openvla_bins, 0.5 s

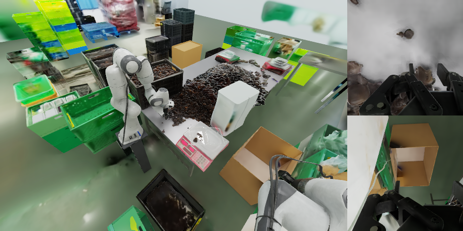R 493 297 532, 37 37 85, -60 -60 52, 87. L -90 19 1302, -2 67 74, -68 -55 48, 45. Camera 994, 0 -67 -74

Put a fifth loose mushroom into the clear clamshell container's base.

128 128 128 128 128 128 254 128 128 128 129 128 128 129
